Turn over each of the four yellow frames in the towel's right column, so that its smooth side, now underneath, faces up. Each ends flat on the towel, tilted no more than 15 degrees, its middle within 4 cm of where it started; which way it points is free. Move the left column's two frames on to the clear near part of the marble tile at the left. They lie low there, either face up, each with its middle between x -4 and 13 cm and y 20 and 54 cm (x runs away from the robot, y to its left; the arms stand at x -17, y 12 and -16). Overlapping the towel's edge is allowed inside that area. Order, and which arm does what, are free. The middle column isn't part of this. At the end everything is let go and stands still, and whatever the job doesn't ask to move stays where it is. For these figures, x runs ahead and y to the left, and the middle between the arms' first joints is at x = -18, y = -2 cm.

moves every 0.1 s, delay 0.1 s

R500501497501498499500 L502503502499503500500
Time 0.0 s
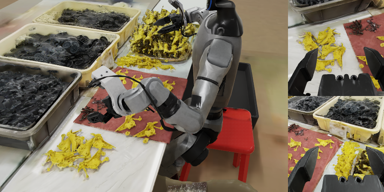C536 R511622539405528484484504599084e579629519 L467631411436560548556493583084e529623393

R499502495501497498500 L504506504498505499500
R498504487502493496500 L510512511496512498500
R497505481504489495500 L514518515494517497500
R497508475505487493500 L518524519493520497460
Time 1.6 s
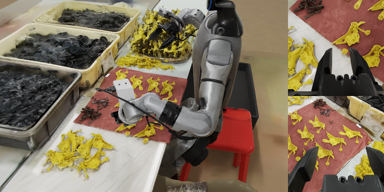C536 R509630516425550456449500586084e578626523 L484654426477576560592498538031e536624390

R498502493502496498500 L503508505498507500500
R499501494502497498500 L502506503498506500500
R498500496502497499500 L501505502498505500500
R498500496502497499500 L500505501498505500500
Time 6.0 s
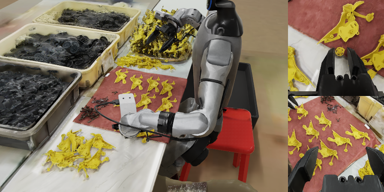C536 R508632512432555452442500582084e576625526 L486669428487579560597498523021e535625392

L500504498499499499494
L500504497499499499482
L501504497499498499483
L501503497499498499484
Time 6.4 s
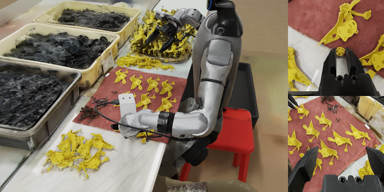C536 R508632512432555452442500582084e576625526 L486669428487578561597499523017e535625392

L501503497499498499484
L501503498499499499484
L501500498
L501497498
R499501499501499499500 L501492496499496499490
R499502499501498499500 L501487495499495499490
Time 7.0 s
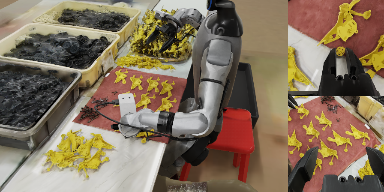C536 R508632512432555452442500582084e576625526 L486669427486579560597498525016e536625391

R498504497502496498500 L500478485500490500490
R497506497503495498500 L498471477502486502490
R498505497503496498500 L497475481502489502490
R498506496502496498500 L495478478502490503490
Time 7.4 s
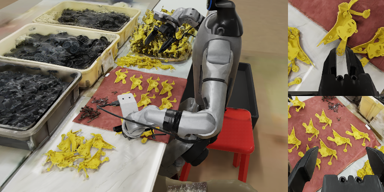C536 R507632511434557451439498579084e574624527 L487665420481581555593497537016e539622388

R497506496503496498500 L497482471502489502490
R497507496503495498500 L498483464502487502490
R497507496503495497500 L497485463502486502490
R497507496503495497500 L497487461502487503490
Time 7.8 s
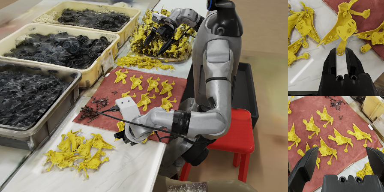C536 R506634510438560450435496576084e573623528 L488661410472581552586497551016e544620385

R497507496503495497500 L497488460501487503490
R497508496503495498500 L497490459501487503490
R496507496504495498500 L497493459501487502490
R497507496504495498500 L498495460501487502490
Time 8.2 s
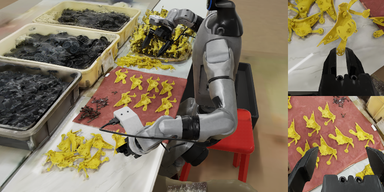C536 R505636509442564449431495572084e570622530 L488659395463581546576497565016e547618384

R497507497503495497500 L499499459501487502490
R497507497503495497500 L500502459501487502490
R496507497503495498500 L500504459500487502490
R496508496504495498472 L499509461500486502490
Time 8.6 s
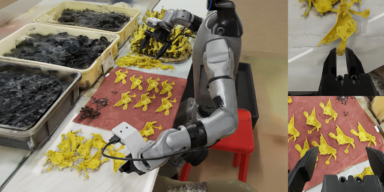C536 R503638508447567448426494568084e568620531 L488661381455580540563497577016e547618383

R496508496504494497472 L499515463500484501490
R497506497504496498484 L499513473500488501490
R497507497504495498500 L502513485499492500490
R496508496504494497500 L501512493499494500490
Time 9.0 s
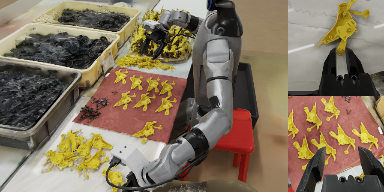C536 R502640506452571448422493563056e565619532 L488666370449580532549497587016e544619384

R494508496505493497500 L499509497500497501490
R495510496505493497500 L499506498
R496510496505493497500 L499503499
R496510496505493497500 L500502500
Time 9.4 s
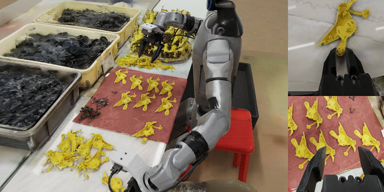C536 R500643505458575449418492556056e561618532 L488670369447580529545497589016e543620385

R495509496505493497500 L501502500500501500515
R495510496505493497500 L501501501500500500515
R495510497506493497500 L502498501500503499512
R495510496506493496500 L503494501500505499500
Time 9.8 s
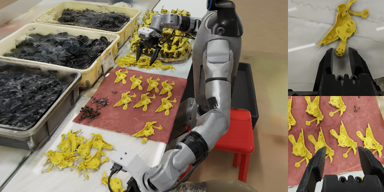C536 R499646503465579450413492548056e556617532 L487670369447579530546498589029e543620385

R495509496505493497500 L506486506500511499500
R495510496505493497500 L507478512499516500500
R495510495505493497500e487493500 L507475523499520501500
R494509495505493497500e485492500 L505474531500521503500
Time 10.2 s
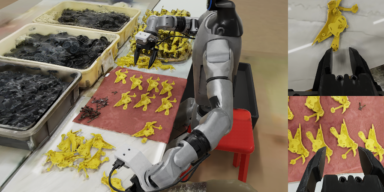C536 R497649502472584453409492541056e552616532 L491667371454582535556497582030e545618384

R495510495504493497500 L505477537500522502500
R495510495504493497500 L504479539500522502500
R495509495504492497500 L505483540501522502500
R494509496505493497500 L506486540501522502500
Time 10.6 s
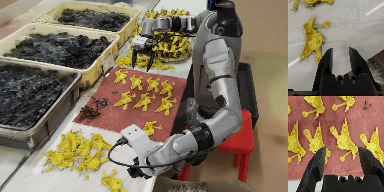C536 R495652501479587456406494532056e547614531 L494661383463582544575498566030e550616382

R495509496505493497500 L507489541500522501500e503489495
R495509496505493498500 L508492542500522500500e501488495
R495509497505492498500 L508494542501521500500
R494509497505492498500e486493495 L508496543502521500500
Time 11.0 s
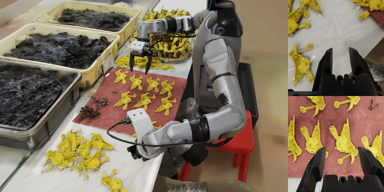C536 R494656500486591460403496524056e543613530 L497659396476582551589498545030e551614381

R495508497504493498500e486492495 L508498539501520500500
R497507496503494497500 L507499533500518500500
R497506497502495498500 L506501526500514500500
R497503496501496499500 L504500515499509500500
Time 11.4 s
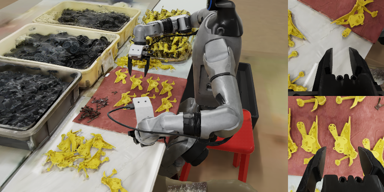C536 R493659500492593465401498516056e539612528 L499659409488582557597498524030e549613381

R497502498501497500500 L503501512500508500500e494493498
R497501498502497500500 L503502512500508500500e493493498
R496501497502497500500 L502501514501509501500
R496500497502497500500 L502501512502507500500
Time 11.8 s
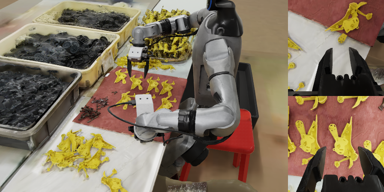C536 R493660499495594466401499514056e538612527 L500660413494583556599498515030e546612381

R497500498501497500500 L502500510501507500500
R497499498e495493500 L502500507500506500500
R497500497501497500500e494493499 L502502505500506500500
R497500496 L502503505500506500500
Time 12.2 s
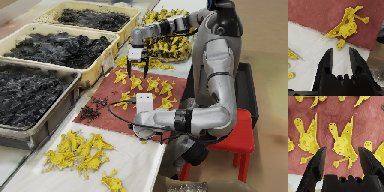C536 R493661499496595468401500511056e537611527 L500661416497582557600498508030e545613382

R498500497 L501503504501505500500
R497498497 L501501502501503500500
R496497496
R496497496 L499498501
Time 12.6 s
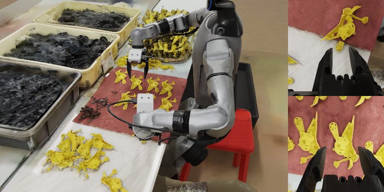C536 R493662500498595469400501510056e536610527 L501663417500582557600498504030e544614382

R497497497 L499498501
R498498497 L499498501e498495498
R498499498 L500498500e499495498
R498499499 L500498501
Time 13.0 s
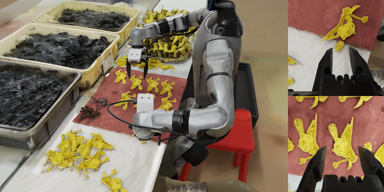C536 R493661499497595468400500510056e536610527 L501662417500583556600498503030e543614382

hold
hold
hold
hold
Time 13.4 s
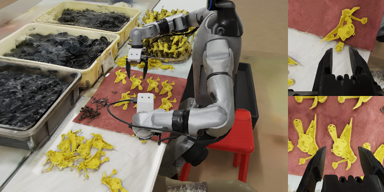C536 R492661499497595468400500509056e535610526 L501662417500582557600498502030e543613382

hold
hold
R500505498 L499505501
R499508498501499500500 L498510503
R499510498 L498513503
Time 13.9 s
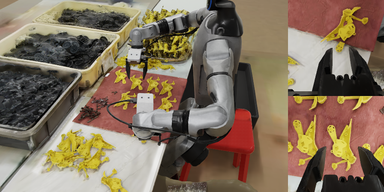C536 R492662498497595467400500509056e535610526 L500663417500582558600498503030e543613382

R500510501 L499512502
R500507502 L500508501
R501507502 L500508501
R501509502 L500508501
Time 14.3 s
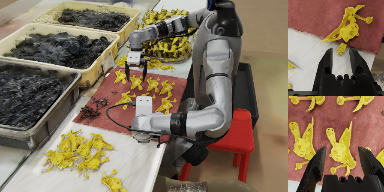C536 R491664497497595468400500509056e534611525 L500666418500582558600498503030e542615383

R502510502 L500509501
R502510503 L500509500
R502507502 L500506500
R502505502 L500503500
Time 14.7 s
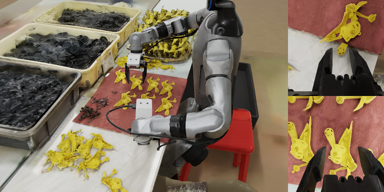C536 R491666497497595468400500509056e534612524 L500668418500582558600498503030e542617384

R503504502
R502503502
R502503502
R502503502
R502502502
R502501501
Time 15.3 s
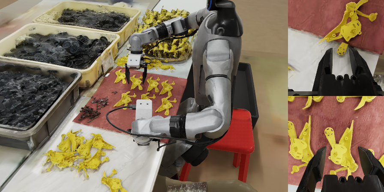C536 R492667498497595468400500509056e534612524 L500669418500582557600498503030e542617384

hold
hold
hold
hold
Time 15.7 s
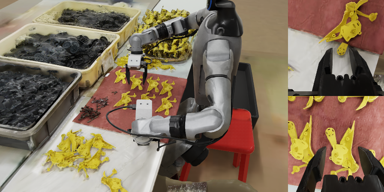C536 R492667497497595468400500508056e535612524 L500669418500582557600498503030e542617384

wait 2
R500502501 L500502501499500500495
R500504500 L500504501500500500495
R499504500 L500503500500500500490
R499502499 L500502499500500500493
R499501498 L501501499499500500491
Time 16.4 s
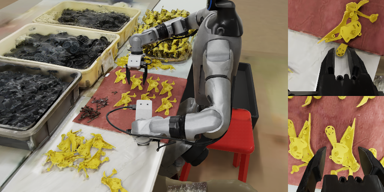C536 R492668498497595469400500509056e535613524 L500670419500582557600498502021e542618384

R500501498 L501501499499500500494
R500501498500500500460 L501501499499500500483
R500501498500500500460 L501501499500500500484
R501501499500500499460 L501501499500500500485
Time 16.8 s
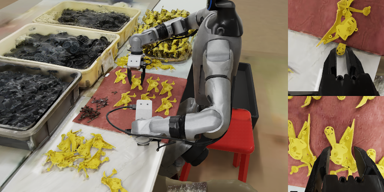C536 R492668498497595469400499509040e535613524 L500670419500582557600499502016e542618384

R501501499500500499463 L501501499500500500485
R501501499500500500463 L501501499499500499485
R501501500500500500463
R501498500 L501498499
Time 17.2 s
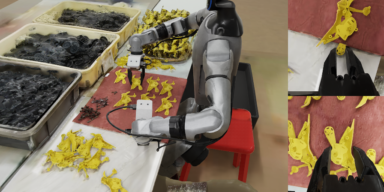C536 R492668498497595469400500509038e535613524 L500670419500582557600499502016e542617384

R501495500 L500495499
R500494500499500502490 L500490499500497500490
R499494501498500504490 L499487500501495500490
R497491501497500509490 L494476498502489501490
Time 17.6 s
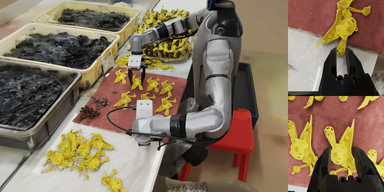C536 R493668498497595469400500508038e535613524 L501669417500583555600497504016e543616383

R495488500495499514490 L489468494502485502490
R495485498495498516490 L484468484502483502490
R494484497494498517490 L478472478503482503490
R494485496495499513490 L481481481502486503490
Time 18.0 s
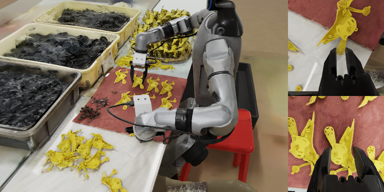C536 R493666498485593466401487507038e541613528 L498661413491584554598497521015e545611381

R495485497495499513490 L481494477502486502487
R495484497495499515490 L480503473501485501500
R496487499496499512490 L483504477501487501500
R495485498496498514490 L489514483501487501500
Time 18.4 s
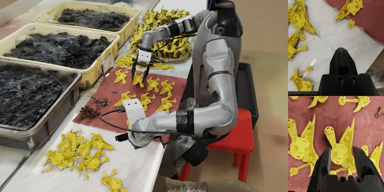C536 R493663498473588461404474507038e546614531 L492659404480583552592498539000e545611381

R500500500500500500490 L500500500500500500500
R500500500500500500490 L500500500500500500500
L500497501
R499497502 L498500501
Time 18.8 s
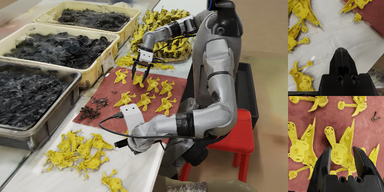C536 R493663497471587459405471507038e547614531 L492661402479584551590497543000e545612381

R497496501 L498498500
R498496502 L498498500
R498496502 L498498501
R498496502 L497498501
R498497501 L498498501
